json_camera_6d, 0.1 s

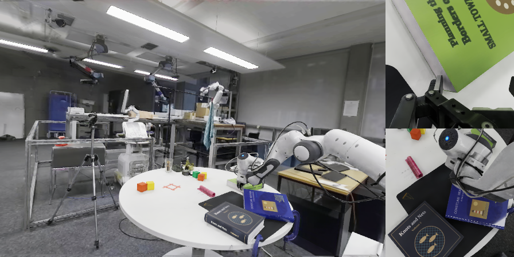R 408 444 1391, 24 79 57, 95 -31 3, 87. Camera 549, 8 -99 -7
{"arm": {"position": [0.408, 0.444, 1.391], "rotation": [-0.202, -0.533, 0.822, 0.949, -0.315, 0.029], "gripper": 0.087}}

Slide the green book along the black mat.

{"arm": {"position": [0.441, 0.443, 1.387], "rotation": [-0.125, -0.512, 0.850, 0.961, -0.274, -0.024], "gripper": 0.087}}
